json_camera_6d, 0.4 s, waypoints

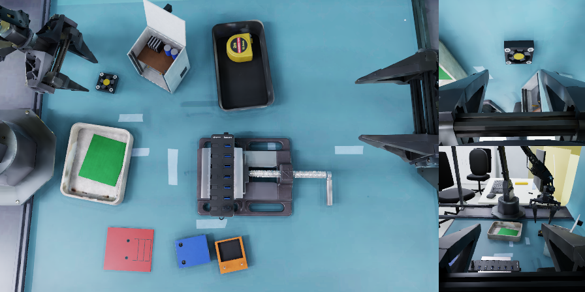R 199 -49 500, -100 0 0, 0 -98 19, 70. L -281 -153 802, 50 30 81, 24 -95 21, 59. Camera 806, -3 -22 -98
{"right": {"position": [0.199, -0.049, 0.500], "rotation": [-0.004, -0.188, -0.982, -0.002, -0.982, 0.188], "gripper": 0.070}, "left": {"position": [-0.281, -0.153, 0.802], "rotation": [-0.830, -0.090, 0.550, 0.239, -0.949, 0.206], "gripper": 0.059}}

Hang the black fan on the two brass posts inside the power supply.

{"right": {"position": [0.199, -0.049, 0.500], "rotation": [-0.003, -0.190, -0.982, -0.002, -0.982, 0.190], "gripper": 0.070}, "left": {"position": [-0.254, -0.145, 0.842], "rotation": [-0.833, -0.072, 0.549, 0.221, -0.952, 0.210], "gripper": 0.060}}
